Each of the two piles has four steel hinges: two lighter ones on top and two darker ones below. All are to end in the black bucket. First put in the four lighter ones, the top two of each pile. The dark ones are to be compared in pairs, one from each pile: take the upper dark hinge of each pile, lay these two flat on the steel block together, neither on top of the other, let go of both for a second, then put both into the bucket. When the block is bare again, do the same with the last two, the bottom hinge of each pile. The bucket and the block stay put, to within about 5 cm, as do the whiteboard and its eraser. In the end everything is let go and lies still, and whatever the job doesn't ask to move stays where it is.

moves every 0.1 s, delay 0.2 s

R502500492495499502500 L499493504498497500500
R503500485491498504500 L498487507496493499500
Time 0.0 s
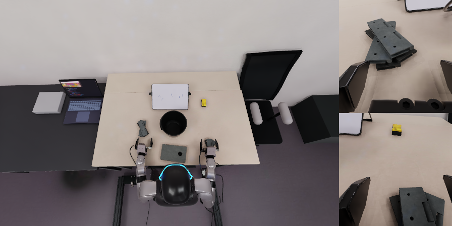C565 R567752315508519598599489494086e554741225 L456760321509524597599507489086e459747233

R506500468480497507470 L496480516490484498469
R508499457473496510470 L493479522485477496469
R506498460475497509482 L492488525480472494482
R504500468480498508500 L489501523477470493500
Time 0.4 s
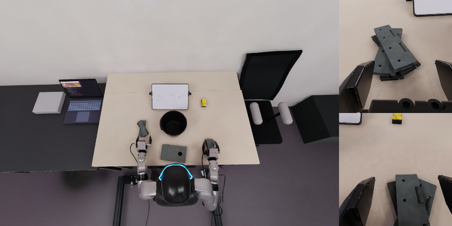C565 R569752308504535594600493498067e558738222 L455754326497529596600504501066e461747239

R503501481489499505500 L489508516480475494500
R502501490494500502500 L489511509484480497500
R502501496 L492510502490489499500
R502501498e504495497 L495505501495495501500
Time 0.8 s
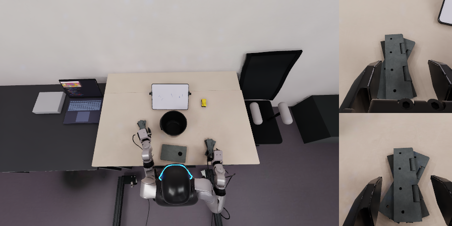C565 R570752298498553585600500502056e563734220 L454751336473549583595498532056e470746260

R502501499e504495497 L498501500
L500498501
L500497502
L501497502
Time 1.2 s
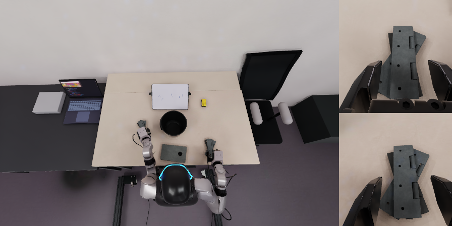C565 R571752298498554584600500502056e564733219 L452754335468554578592499538056e472745263

L501497502
L501498501
hold
hold
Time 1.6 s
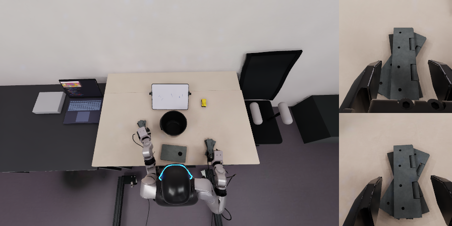C565 R571752298498554584600501502056e564733219 L452753336468554578592500539056e472745264

hold
R500510499 L500509501500501500500
R500521499500498500500 L499519501500502500500
R501526499 L499523501
R500525501 L500521501
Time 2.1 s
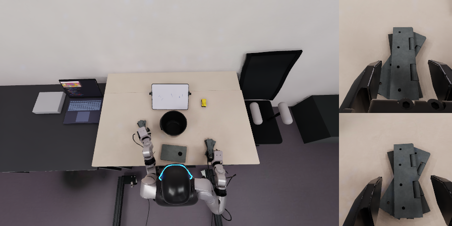C565 R571754297498555584600501502056e564733219 L452755336468554578592501538056e472745263

R499515501 L501512501
R500507500 L500506500
L500502500
hold
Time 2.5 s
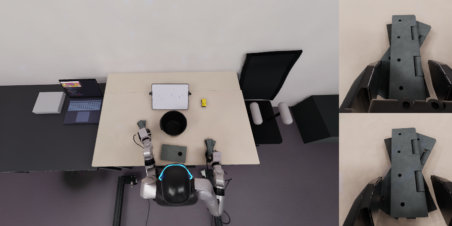C565 R571761297497554584600501503056e562733217 L452760336468554578593501537056e471746260

R500501499500500500464 L500502499500501499463
R500501499500500500464 L500501499500501499463
R501501499500500500477 L499501499500500499477
R500501499499500500483 L500501499500500499483
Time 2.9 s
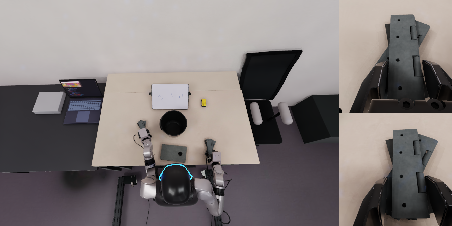C565 R570761298496553584600501504040e562733217 L452761336469554578593500536039e471746260

R500501499499500500483 L500500499500500500483
R500501499499500500483 L500500499500500500483
hold
hold
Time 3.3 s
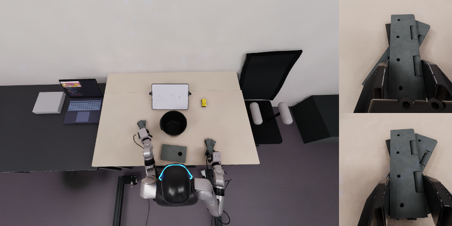C565 R570761298496553584600501504037e562733217 L452761336469554578593500536037e471746260

R500493500 L500495500
R500486500500499500490 L501489500500501500490
R498465502503489501490 L502481500502510500490
R496444506507480501490 L503474501504518501490
R485437520510472502490 L506472501507528501490
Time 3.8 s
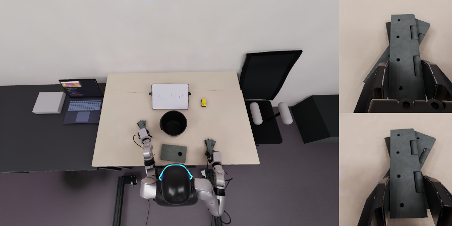C565 R571760296495556582600501505037e564732218 L452760335471555578594500534037e470746260

R475441531510470504490 L512479500506536499490
R467450543509470505490 L514480498506539498490
R464457548508472505490e529481560 L514477499508540497490
R462463550506473506490 L517466495508538496490
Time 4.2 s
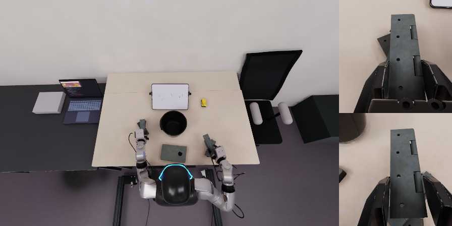C565 R565741304467550580593500537037e575725226 L452753335498551586600502501037e457744258

R462466550505473506490 L519456491507537495490
R471473540504479506490 L523443486507536495490
R480483528502485504490 L521434484507534494490
R491492515502492502490 L517444486506526495490
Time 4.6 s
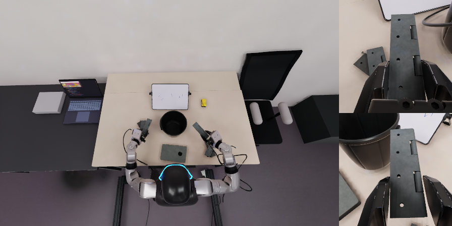C565 R552727322439542567575501567037e583718248 L459742332541546579589499455037e443736256

R497491508503497501490 L511458489505519495490
R500490504504499500490 L503476495503509496490
R499487504505499500490 L497484500503503498490
R500487504505499501490 L495490502503499499490
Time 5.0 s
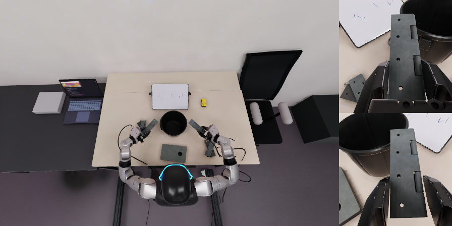C565 R548727326432542560568505573037e582716256 L466727327565541564571498430037e437727259

R500486505506499501490 L495491503503498499490
R500488504505500501490 L495491503503498499490
R500491503503500500490 L495491503503499499490
R500495501 L495492503503499499490
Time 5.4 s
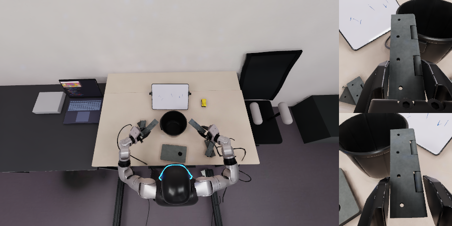C565 R548726327432540561568504574037e582716256 L467726326568540562568498427037e436726260

R499498500 L497494502
L498497501
L499498500
hold
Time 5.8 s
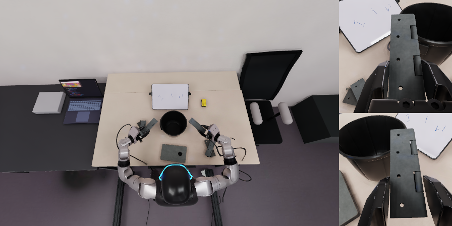C565 R548724327432539561567502574037e583715257 L465724327567538564569499428037e436726260

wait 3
R490500502499500499490
R479501504498499498490
R456503508496497496490
R441506511493497494490
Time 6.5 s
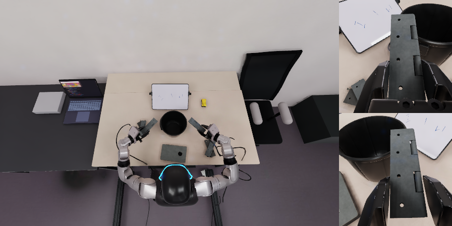C565 R546723328432540562568502574037e581715259 L465723327567537564569499428037e436726260

R432509511491497492490
R433514510490498490490
R447522509486499484490
R461528509483500479490
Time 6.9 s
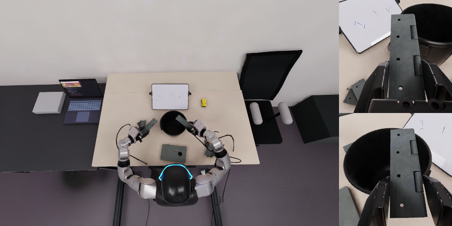C565 R524722333431545557564501577037e573715273 L465723327567537564569499428037e436726260

R482540508479501473490
R493549506476501470490
R502552506478503471490
R502551505481502475490
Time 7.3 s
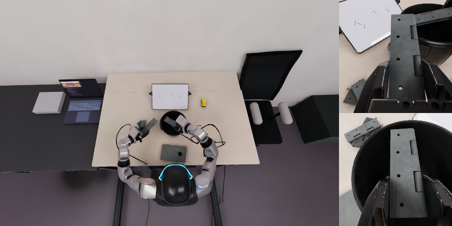C565 R509730335442569543562502579037e557710287 L465723327567537564569499428037e436726260

R505546505486502481490e468485508
R505538507491502485490
R505528505495501489490
R504519503497500492490
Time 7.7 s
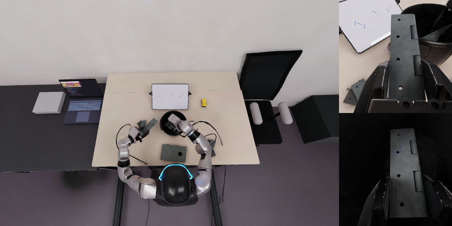C565 R508746336464590526563503577037e546703292 L465723327567537564569499428037e436726260

R506507506500500494490
R504501505501500496490
R503498504502500497520
R502497503502500497520
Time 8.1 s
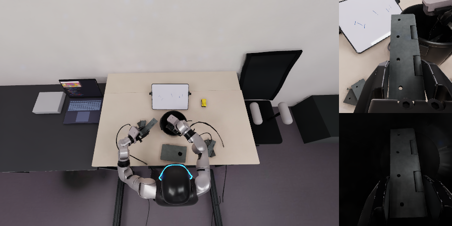C565 R508753336470593520564504577037e540702293 L465723327567537564569499428037e436726260

R502497503502499497514
R503498503502500497500
R503500502
hold
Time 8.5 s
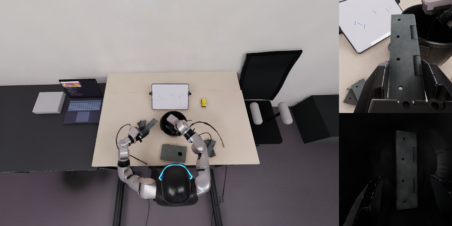C565 R508752336470593521564503577055e540702293 L465723327567537564569499428037e436726260

hold
hold
hold
R498489501503499503500
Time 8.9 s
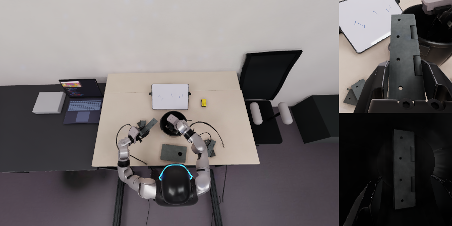C565 R509752337472593522564502577055e540702293 L465723327567537564569499428037e436726260

R496479503505499506500
R493460502511499516500
R492447501516499523500
R494440497522499529500 L511501502499500501490
R494442492525498532500 L522501504498500502490
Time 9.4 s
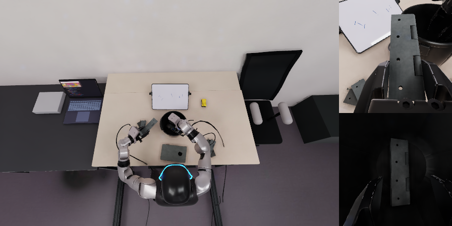C565 R510744339464588531565500576055e547702292 L465723327567537564569499428037e436726261

R509452484522500527500e549524472 L545504508495502504490
R521459478519502521500e547518465 L561508510493503506490
R535474467512504513500 L571510511491503508490
R542484460507505509500 L571514510490502510490
